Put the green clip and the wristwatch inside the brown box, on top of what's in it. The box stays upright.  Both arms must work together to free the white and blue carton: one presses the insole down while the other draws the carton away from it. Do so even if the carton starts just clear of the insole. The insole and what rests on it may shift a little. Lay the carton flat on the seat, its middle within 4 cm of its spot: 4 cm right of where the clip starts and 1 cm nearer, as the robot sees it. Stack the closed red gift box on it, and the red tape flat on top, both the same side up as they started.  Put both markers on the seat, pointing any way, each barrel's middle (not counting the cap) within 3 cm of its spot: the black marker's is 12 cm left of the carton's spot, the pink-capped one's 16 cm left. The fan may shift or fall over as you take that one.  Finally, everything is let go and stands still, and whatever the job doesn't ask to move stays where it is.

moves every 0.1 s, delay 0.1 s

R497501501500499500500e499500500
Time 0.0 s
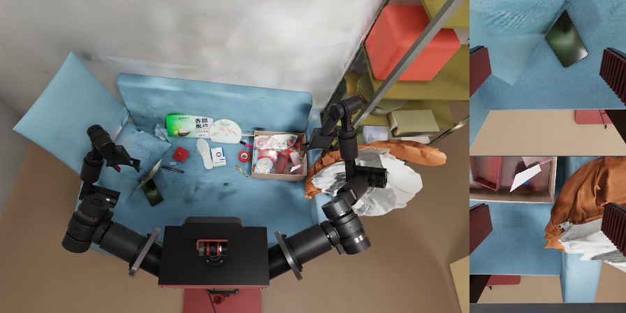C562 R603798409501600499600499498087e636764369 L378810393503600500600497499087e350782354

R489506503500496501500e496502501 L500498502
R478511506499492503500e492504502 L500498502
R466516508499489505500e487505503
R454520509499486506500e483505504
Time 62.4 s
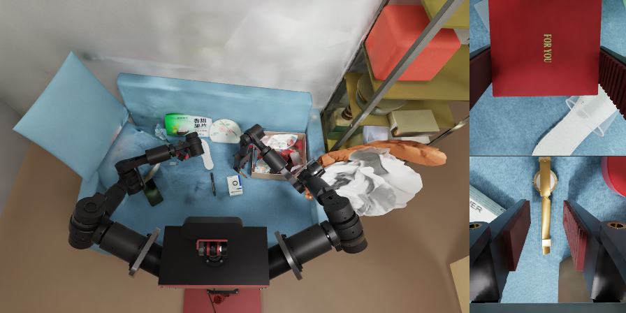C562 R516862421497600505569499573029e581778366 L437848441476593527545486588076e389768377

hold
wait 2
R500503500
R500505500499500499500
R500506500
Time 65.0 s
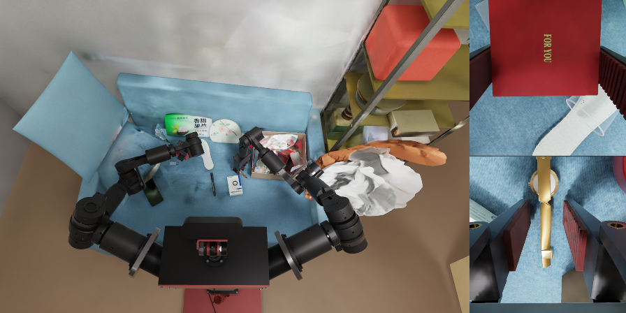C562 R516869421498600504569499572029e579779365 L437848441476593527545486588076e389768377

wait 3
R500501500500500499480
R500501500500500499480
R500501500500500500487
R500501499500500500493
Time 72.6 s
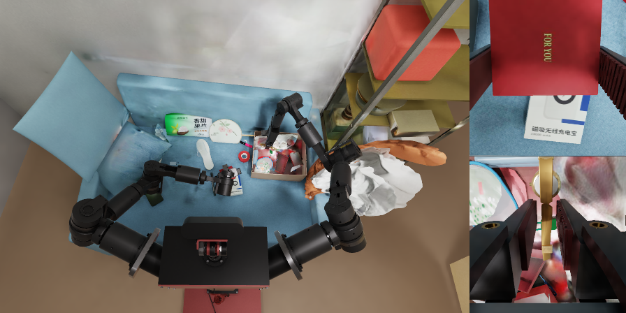C562 R553829442495600504514497599017e612756382 L506854400503593538597488520076e421761372

L516502482501508501490e510497496
L503500497
hold
hold
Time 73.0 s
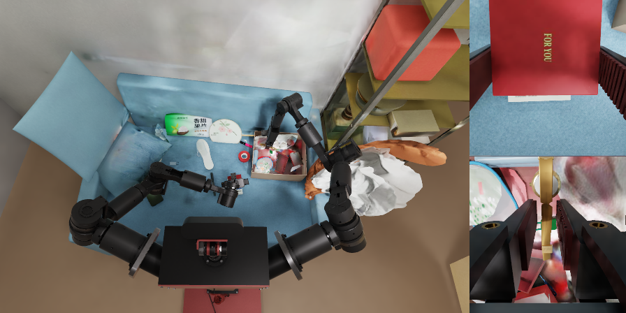C562 R553829442495600504514497599017e612756382 L510855396505592539599489513076e426760370

hold
R500506500 L500504500
R500512500 L500507500
R500515499 L501509500500499500490
R500511499 L500507500
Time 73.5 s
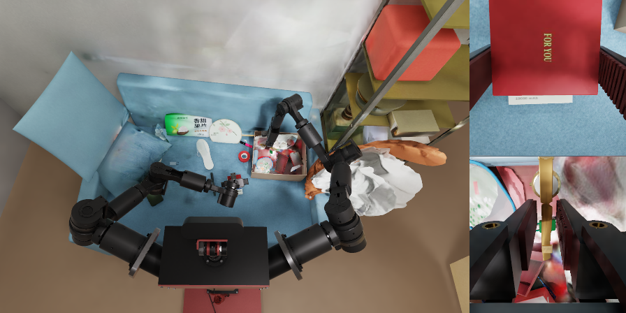C562 R554832442495600505514496599017e612757381 L509857396504592539598489514076e427760370

R500511499 L500506500e504494501
R500513500 L500508501500499500490e504493502
R500515500 L500508502
R500509499 L500505501
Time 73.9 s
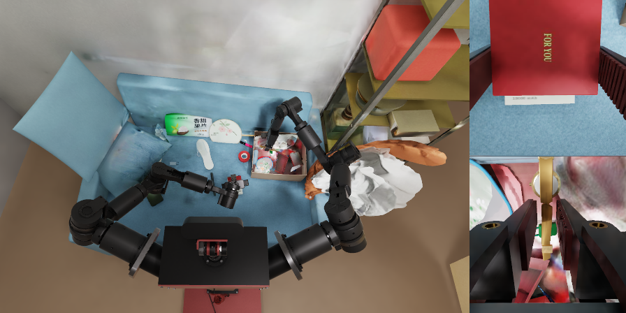C562 R554837442495600505514496599017e612759380 L510860397504592539598489515076e428760369

R500510499 L500503500
R500513500 L500503500
R500512500 L500503500e504494501
R500508499 L500503500e504493502
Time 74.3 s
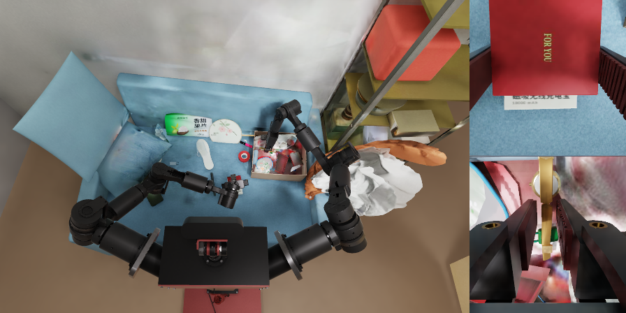C562 R554841442495600505514496599017e612761379 L510861396504592538598489515076e428759369

R500507499 L500503501
R500504500500499500514 L500502501500499500514
R500502499500499500509 L500501500500499500511
R500501500500500500507 L500500500500500500510
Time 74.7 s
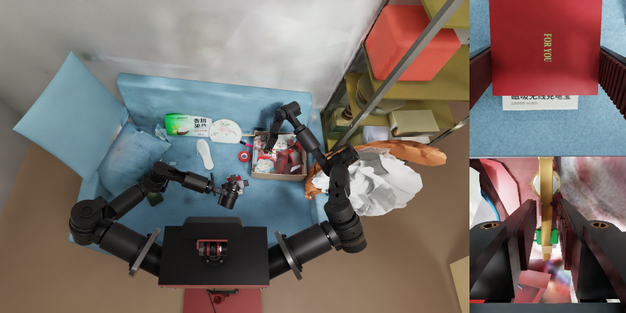C562 R554843442495600504513496599025e612762379 L510862397504592539598489516081e429758370

L500500500500500500505
hold
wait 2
R499494500 L500496499
R500488500 L500491497
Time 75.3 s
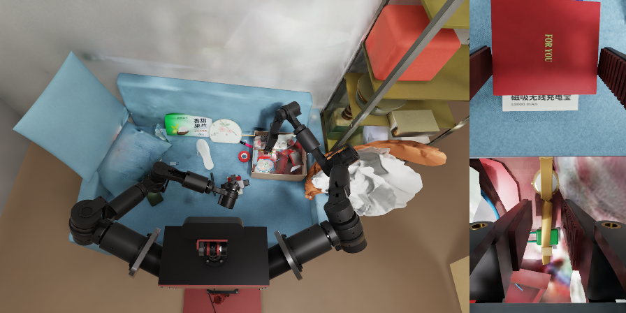C562 R554843442495600504513497599025e612761379 L510862396504592539598489516084e429758370

R500485501 L500489497
R499490501 L500493498e502490504
R500490501 L499493498e502489505
R500487500 L499490498
